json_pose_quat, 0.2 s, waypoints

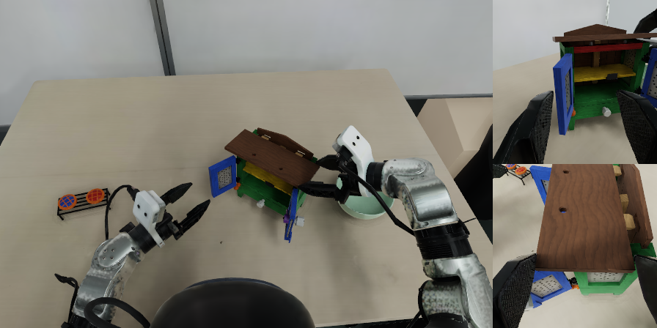R 379 -140 190, 43 75 -50, 82 -56 -13, 73. L 352 76 165, 69 -72 8, -72 -69 0, 49. Camera 19 2 671, 63 -3 -78, -2 -100 2
{"right": {"position": [0.379, -0.140, 0.190], "rotation": [0.283, -0.780, -0.377, -0.412], "gripper": 0.073}, "left": {"position": [0.352, 0.076, 0.165], "rotation": [0.290, 0.622, -0.265, 0.677], "gripper": 0.049}}

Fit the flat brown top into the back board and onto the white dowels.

{"right": {"position": [0.381, -0.141, 0.189], "rotation": [0.284, -0.781, -0.376, -0.411], "gripper": 0.033}, "left": {"rotation": [0.291, 0.623, -0.265, 0.677], "gripper": 0.050}}
